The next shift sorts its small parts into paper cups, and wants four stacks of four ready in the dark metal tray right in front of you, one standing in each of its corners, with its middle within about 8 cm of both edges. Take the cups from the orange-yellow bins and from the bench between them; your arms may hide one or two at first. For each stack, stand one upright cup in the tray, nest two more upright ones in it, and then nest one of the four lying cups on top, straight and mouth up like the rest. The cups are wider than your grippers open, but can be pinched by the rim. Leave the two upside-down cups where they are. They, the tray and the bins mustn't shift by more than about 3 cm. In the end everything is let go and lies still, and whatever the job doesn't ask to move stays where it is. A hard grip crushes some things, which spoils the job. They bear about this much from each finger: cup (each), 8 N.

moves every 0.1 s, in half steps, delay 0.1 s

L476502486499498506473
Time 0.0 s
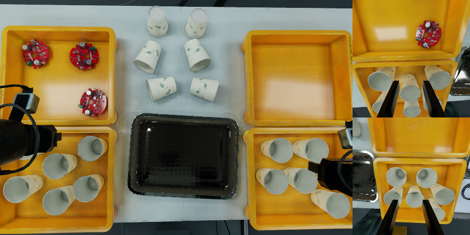C586 R597632229496599510600504502045e605590162 L419642246503600506600497498045e403596182

L455502471495498511473
L442506464494498517484e455462473
L446510465492496519500e451456477
L467508477495498513500
L489504493
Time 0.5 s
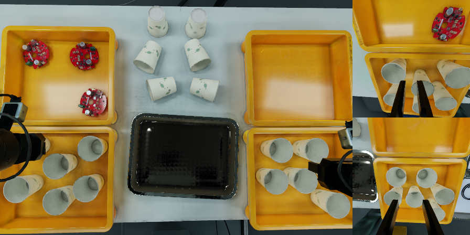C586 R597632229496599510600504502045e605590162 L408643240493600502600507501019e397591177

hold
hold
hold
R520512502502504502473 L483524492497500506500
R543522506502508502473 L466546483495498511500
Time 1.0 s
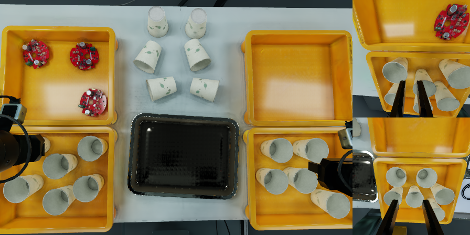C586 R597632229496599510600504502040e605590162 L407644240491600502600509501019e396590177

R567536505505520506483e517474474 L474554485495498507500e483482492
R579544510509528509500e519470472 L489550493e482480498
R571542503505528508500 L494530497
R551534503505522506500 L498516496
R524518503502510504500 L498506500500500502487
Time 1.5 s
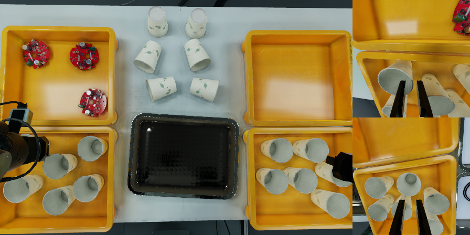C586 R613642231493598517598510484019e607586157 L403654238487599499599513502019e394588176

R508506501e510488497 L500502500500500500487e486484503
Re512486497 L502500500500500500494e486482503
R502502496
L502486500
L504472502
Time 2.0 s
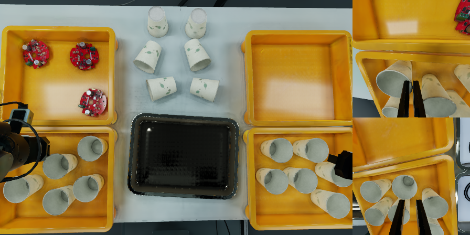C586 R615643232492598518598511482019e608585157 L403654237487599499599513502003e392585177

L526442503501504508500
L547416505499506514500e477466549
L580412518502514516500e489470582
Re510488495 L595420522502518518500
Re510486495 L618444530505520510500
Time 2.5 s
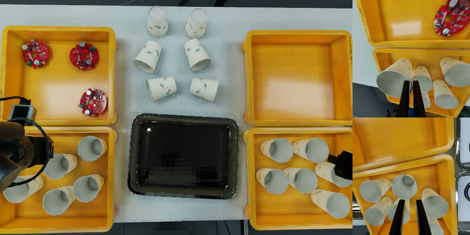C586 R615643231492598518598511482019e608585157 L415638239477597500597523497003e391581188

L616458536507522505500e525440638
L626476529504520500500e550460629
L627486525502518498500
L634498514498516496500
L635502506495514494500e596500586
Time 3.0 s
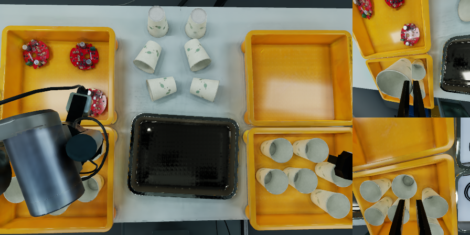C586 R615643231492598517598511482019e609584157 L447631245477597506596524483003e402573218

L633510502497514492500
L633518502497514488500
L624536497497512490500
L616546498497510490500e590506531
L584550495495508494500e565494525
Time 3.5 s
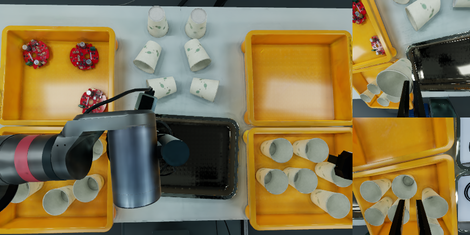C586 R615643231492598517598511482019e609583157 L480636246486599506595516472003e425577231

L553548502498506498500
L522530500
L506510497e507494505
hold
L496502500
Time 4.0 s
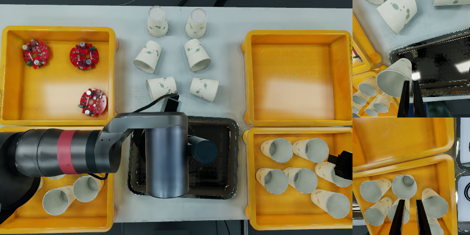C586 R615643231492598517598511482019e609583157 L490644246488599505594513468003e434577234

L496502500
L496502500
L496502498
hold
hold
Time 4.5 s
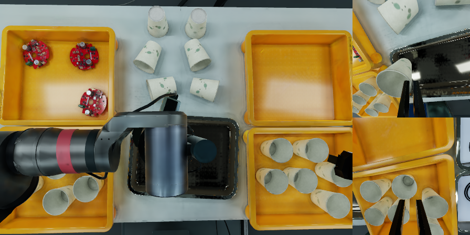C586 R615643231492598517598511482019e609584157 L490644246488599505594513468003e434577235

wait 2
R513524507502508502500 L506528501496502500500
R526550513504514504500 L512556503494502501500
R515554512502510504500 L508556499
R501548512 L504542496
R495530509 L502522498500500500515e502494504
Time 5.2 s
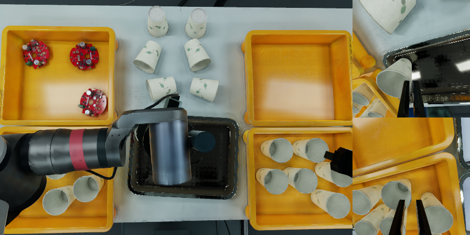C586 R618652233492598520596513475019e607586158 L491653246487599502594513468003e436579234

R496516504 L502508498498502500515e501486508
R500504504502498500487 L502472502500502500509
R500500504502498500487 L504448500
R500498502500500500494 L480454498502498496500
L449472497499498494500
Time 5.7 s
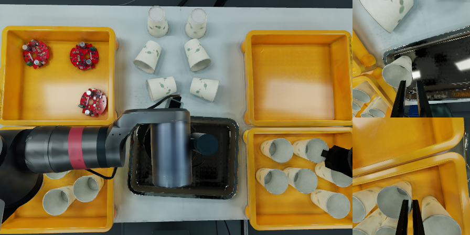C586 R618655234491598520596513476005e606587159 L491648245488599502594512467017e434576234

R498486502 L404488490497494490500e387470478
R498472504 L382494486497494486500e358464455
R489432511504500500500 L360500485497494486500
R482402516 L363502480496494484500
R455396527504498500500 L363504482497492486500
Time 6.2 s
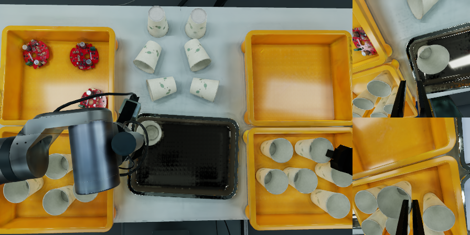C586 R616646235491597520596514475004e608586159 L466646243500600500595500470017e406567225

R429404534504496502500 L368504484497492488500
R395436533504494504500 L392504485497494490500
R378464529502494504500e516490541 L416506489497496492500e455462440
R363494519498492504500e515492543 L457504494e481486468
R367508512498492502500 L483502496
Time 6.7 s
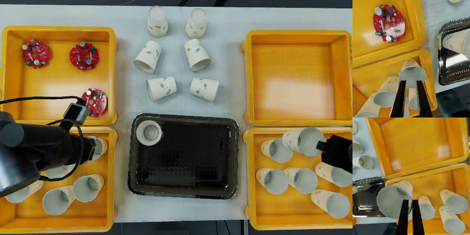C586 R592629242488597522596517477004e611584167 L440646240510599497596490474017e386554208

R364520508498492504500
R362524507498492504500e483524564
R370536506500492500500e477522569
R382546506501490494500
R410550504499492494500
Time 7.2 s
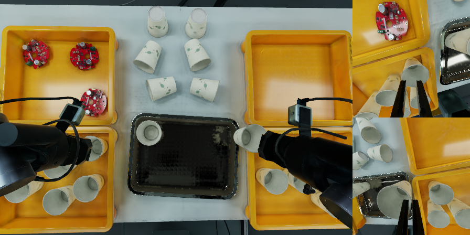C586 R559636244486597520597518481004e607589181 L439647239510599497596489475017e385554206

R438550505499494494500
R474530503e490504521
R490508499e505494514
hold
hold
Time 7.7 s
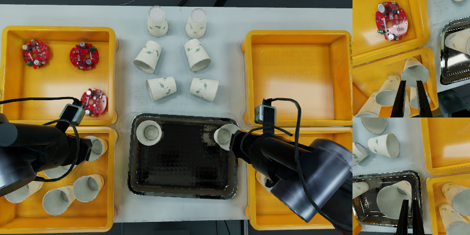C586 R549644244489597519598514484004e601594188 L439646239510599497596489475017e385553206

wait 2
R492526503500500498500 L488502499
R486552503497500494500 L476504499500498496500
R490554499 L470512497
R496538498 L470518497498496498500
R502520498500500500514 L485526496
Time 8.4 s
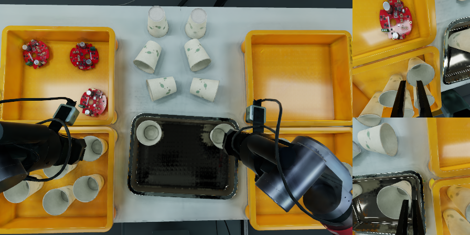C586 R547652245491598518598512484004e599596189 L435648239513599497596487475017e384552204

R502508496500500500514e508494503 L494532497
R506478497500500500510e515486512 L506528497
R508452499 L504520498
R528454481493518495500 L504514498
R548470457487534491500 L502514498
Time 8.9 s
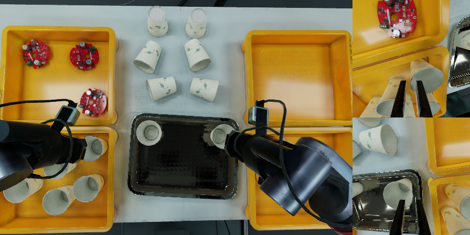C586 R549648243492598517598511482018e601594189 L433653239513599497596487476017e385555204

R569486430479548488500e532476479 L502508500500500500488
R583492415474558485500e539468472 L502502500500500500488
R575498428478548486500 L502500498500500500494
R554502444483536490500
R529502471489520495500e524474499 L500488500
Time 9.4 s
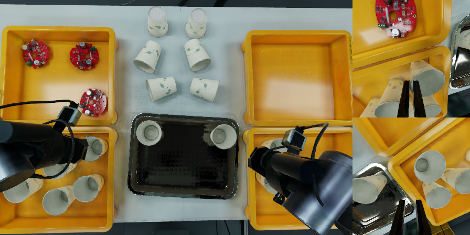C586 R565645227506600500582495443018e607589184 L434654239513599497596487476003e385555204

R509502491498506498500e528468517 L500474500
L499434506
L501404510498500504500
Re516476520 L520400522501498506500
Re521466526 L543410524
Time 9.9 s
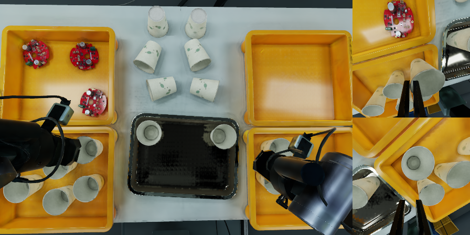C586 R567646224507600497578492438018e611585184 L434641239511599495597488477003e384549205

L581436528502496500500
L612458530502494498500e545562566
Re517470524 L628480529502498496500e562580574
Re521462530 L626490529502496496500
L601498521
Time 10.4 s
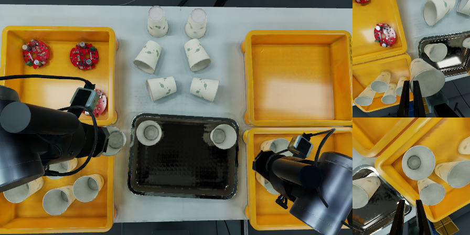C586 R567646224508600497578492438018e614580188 L457629246511599496598488482003e393556217

L578502518502498498500
L539502510
Re510480517 L512500503
Re508482515
hold
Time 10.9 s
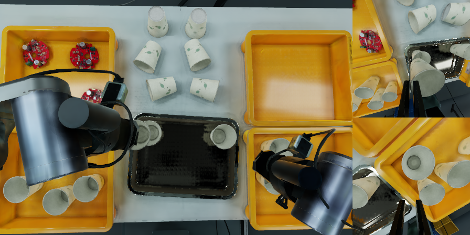C586 R567646224508600497578492438018e616577190 L470629249513599497598487483003e403563225

hold
hold
R507502487496506498500 L516504502
R514506476494512497500 L533506507
R519514472494514497500 L533522505
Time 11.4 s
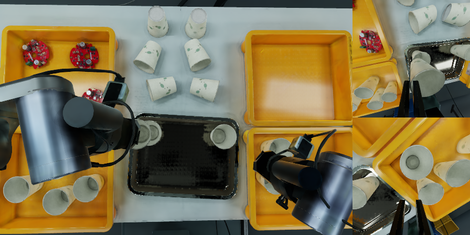C586 R568646223508600495577491436018e616576191 L472630249512599497598488484003e404564226

R521520474494514497500e512482495 L521536504
R516530484496510496500e508486499 L510554499
R511534491 L506564497
R506528497 L502558496
R504520496 L502544496
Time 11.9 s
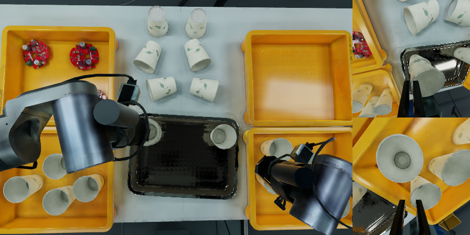C586 R571652219510599491571487431018e617575189 L475641250512599498598488484003e408570227

R504516496 L502528498
R502514498 L502518498e503518492
R502508498500500500488 L504508498500500498515e501514494
R502502498500500500488 L504504498500498498515
R502500498500500500494 L498476498500498500510
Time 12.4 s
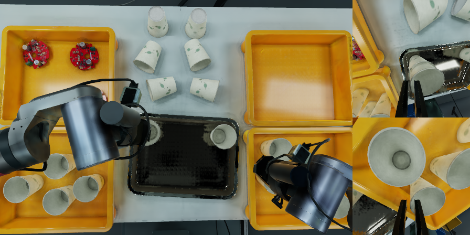C586 R572655218509599491571487431008e617576188 L475647250512599497598487484012e408573225

L492450499
R502486500e505486514 L454460483503496506500
R500470500498500498500e508480517 L422486462503494512500
R490432503495498490500 L389510439500490516500
R480402504492498485500 L376516431500488518500
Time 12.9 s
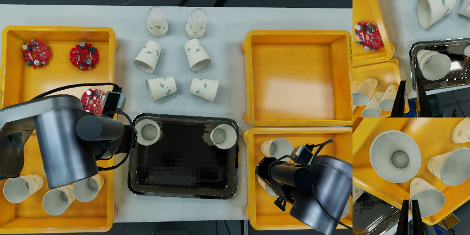C586 R572650217511599489571484431004e617574192 L464640245507600499599493488017e401567220

R449406511495500488500 L370520427500486520500e427468419
R427424512495502492500e453488622 L374522427500488520500e437464418
R396464507498504502500e438490621 L397520439500490516500
R385492512505506506500 L421516452499492512500
R376522503505506512500 L459508474501496506500
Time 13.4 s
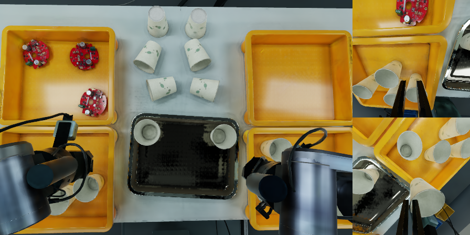C586 R555633218517597484566476429004e607575213 L435645229491600500600509498017e386559204

R382538504508506515500e424542538 L487504489
R419550498507506509500e450522525
R454552499506502503500
R482532498
R494510499
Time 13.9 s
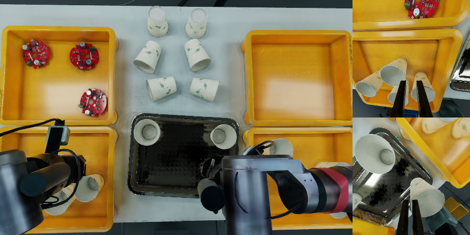C586 R533643219508599489565486425004e592583220 L431646227489599500599511499017e384557202

hold
hold
R500528500 L487504491500498502500
R498556502500500504500 L472510483500496504500
R500554498 L468524483498496504500
R504540498e501492506 L477534488
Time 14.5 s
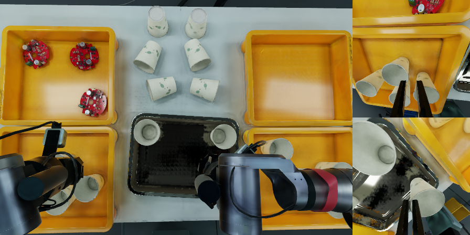C586 R532651219507599489565487425004e592585219 L428648225488599500599512501017e383556200

R502520498500500500515e500484518 L487532493
R504504504502500498515 L494526497
R500476504500500498510 L498518500
R498454504 L498514500
R526460501 L500506500500500502488
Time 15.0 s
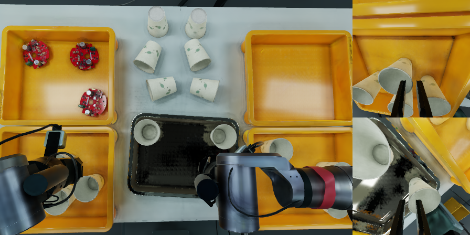C586 R533651219508599488565486425018e594582220 L426654224488599500599512502017e383558199

R560478494504498502500e557450492 L498502500500500502488
R598492480e589436466 L500500500500500500494
R620494473504496498500 L500498500
R631498468 L506484501
R631498468502498496500 L510468503500502502500
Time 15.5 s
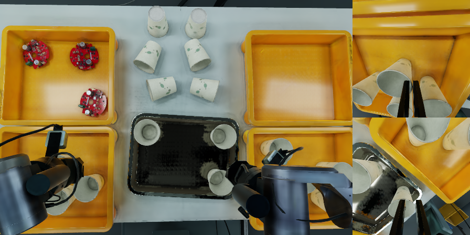C586 R553647215507599492567489427018e610568213 L426654224487599500599513502003e384560200

R631498468500498496500 L541444512505508506500
R631498468500496498500 L572430515507512505500
R633500468e537384430 L608428513506514501500
R635500466498498496500e518392442 L613432508504514504500
R632502470 L626450495502514500500
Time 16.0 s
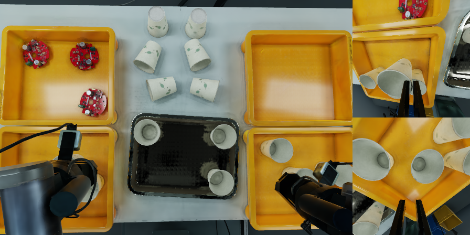C586 R585647208507599493570490429018e625541196 L441640225482598503598518495003e391565209

R628502470498500496500 L629466484500512498500
R604502473 L630486474498510496500
R580500479498500496500 L630500472499510494500e629514581
R539500490 L619520469497510494500
R514500495 L613534468497508494500
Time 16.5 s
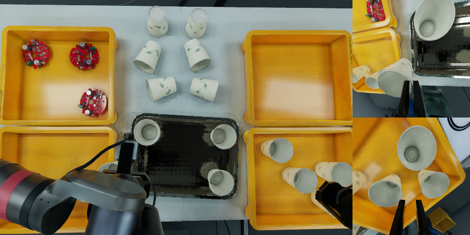C586 R610647203509599492571488431018e624525190 L474635219485599504598515488003e419578228

L582544473
L552546480498504500500e556500514
L519530492e526486517
L504506502
hold
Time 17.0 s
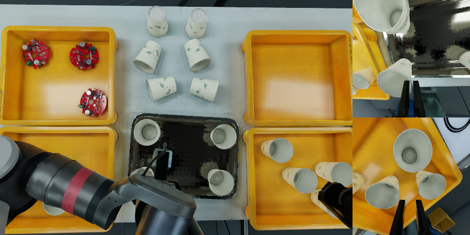C586 R611647202510599491571487431018e624524190 L489644214487599503598513484003e435582232

hold
hold
R512500499 L504528500498500498500
R526502497 L510554499496500498500
R538506494 L504554498e504498502
R538510494 L502538498e505490510
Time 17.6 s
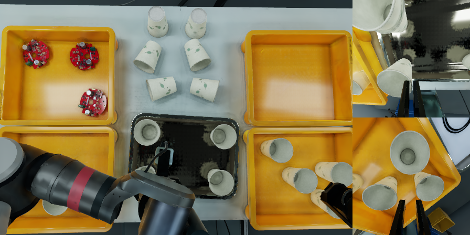C586 R613648202509599491571488431018e624524190 L490650214488599501598512484003e435583231

R526520495 L498518502500500500515
R514530497 L500506502500500500515
R504526498 L502478502500500500509
R504518498 L504456502e511462527
R504514500 L478460502500508496500e474450525
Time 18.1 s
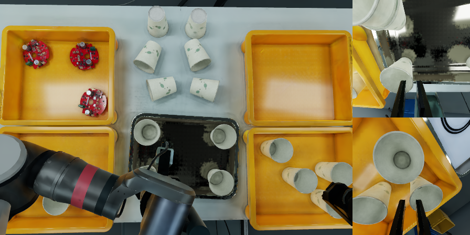C586 R617653201509599491571487431018e625528190 L490651214488599500598512484017e434580232

R504512498 L445476508499518492500
R504504500500498500488 L402490504497528490500
R502500500498500500488 L382494502497534486500
R502498502500500498494 L367498500495534486500
R502500504 L367498500495532486500
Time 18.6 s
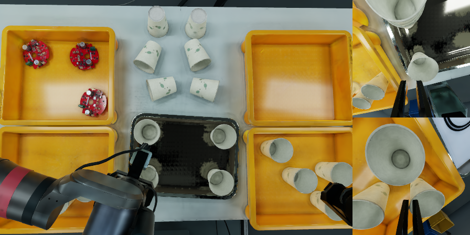C586 R618655200509599490571487431004e625529190 L471646215498600499592502461017e413566230

R498486504 L369500500495530488500
R498472504 L373502497495530490500e396410394
R481432514498502498500 L397502497495524492500e432432413
R460400522496504496500 L419502498495516494500
R432394537495506494500 L460502500498508498500
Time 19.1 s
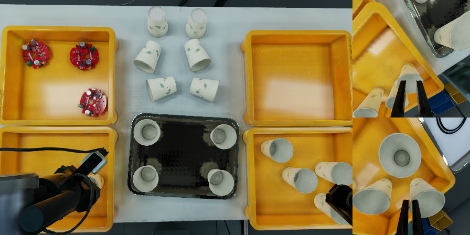C586 R615645201510599489570485430004e624524190 L443647214508599493577490437017e386546210

R412402544493508495500 L482502500
R387432554496510498500
R376456561498510500500
R361480557500508504500
R359494551503510506500
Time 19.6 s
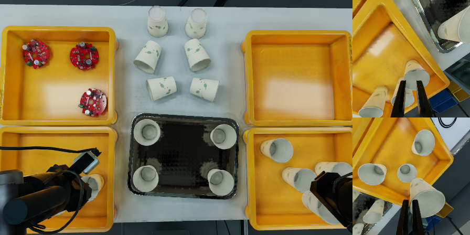C586 R590627212512598481562478424004e622526195 L439647214508599493576490436017e385543207

R353502538505510508500
R353504532509508505500e446670582
R355506519510506503500e419654589
R352506510510508503500
R384506504508506501500
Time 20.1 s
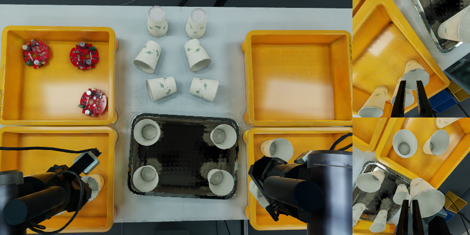C586 R553628219507599485554484417004e613562213 L439647214508599493576490436017e385543207

R412506503506504501500
R458504504e460506536
R486500503e488486519
R505498506
hold
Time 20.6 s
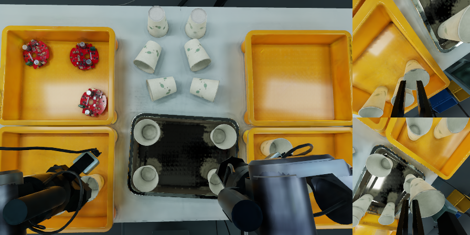C586 R538629219506599488552486416004e598572225 L439647214507599493576490436017e385543207

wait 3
R484504504 L488500501500504498500
R468510505500502502500 L474502501498508496500
R470526503e482496516 L468510501498506496500
R482540502498502502500e493490511 L470514501498506496500
R496552502 L484524498
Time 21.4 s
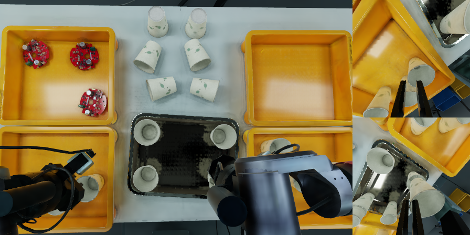C586 R534633220505599488551487415004e595573227 L435648214509599491572487431017e383541204

R500562502 L496530498
R502556496 L506528497
R502544496 L506520497
R500528498e500500500 L506514497
R500518498e498494504 L506512499
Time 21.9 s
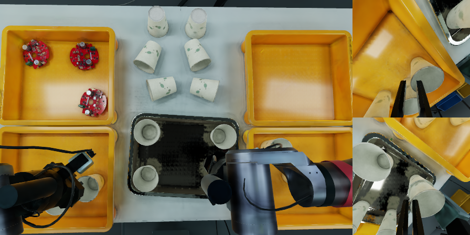C586 R533645220505599488551487415004e595576225 L433654214509599490571487431017e384543205

R500506500500500500515 L504506500500500500488
R502502500500500500515 L504502502500500500488
R500478504502500500509 L502500500500500500495
R501454506
R533464511500502502500 L504482502
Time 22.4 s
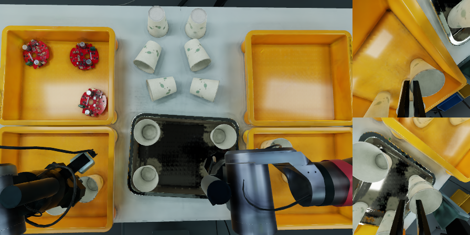C586 R534644220505599487551487415017e596573225 L433655214509599490571487431003e384544205

R572486511500506500500 L504464502
R613502506500510498500 L517422512496502504500
R629508504500512500500 L530390519493502509500
R641510505500514498500 L572398533496500502500
R641508505500512496500 L598422532500496500500
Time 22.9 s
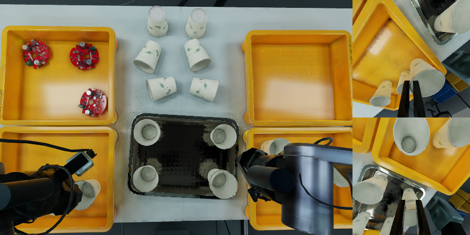C586 R557642222503599488546488412017e613559215 L438638215505599485572486432003e385539207

R644510507500512496500 L625454525504496496500e549550581
R642510507500514496500e537424432 L637476522507494493500e566570590
R644510507500514496500e524432441 L618492510505494493500
R641512505500514498500 L591496508506496495500
R641512505500514498500 L547498507
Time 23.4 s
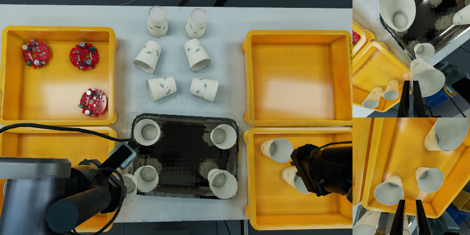C586 R592644225503599487537487408017e624539199 L466630219508599489576486436003e397548224

R637512504500512496500 L518498502
R609510503500510496500
R583508501500510498500
R542504500
R516502496
